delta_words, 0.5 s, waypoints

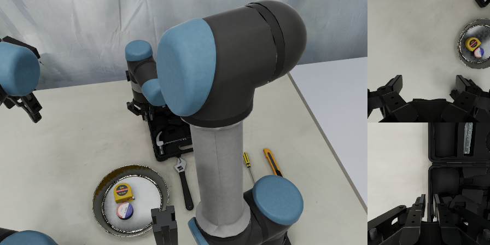R -123 798 637, 0 100 -1, 96 0 27, 15. L -391 547 449, 0 100 -3, 87 -1 -49, 85. Camera 883, 0 80 61, 100 -1 0

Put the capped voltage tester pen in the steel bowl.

R right 29 down 1 away 162 tipaway 0 open 1
